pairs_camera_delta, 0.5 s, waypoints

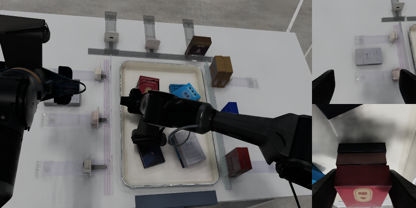R -24 0 768, -15 -5 99, -98 -15 -15, 54. L -204 -48 507, -19 -21 96, 98 6 21, 72. Camera 719, 21 -45 -87

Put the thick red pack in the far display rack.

R: position x=+1 y=-35 z=-31 rotation rx=+0.0 ry=-3.0 rz=+16.9 grip=-5 | L: position x=+0 y=+0 z=+0 rotation rx=-0.1 ry=+0.1 rz=+0.0 grip=-1
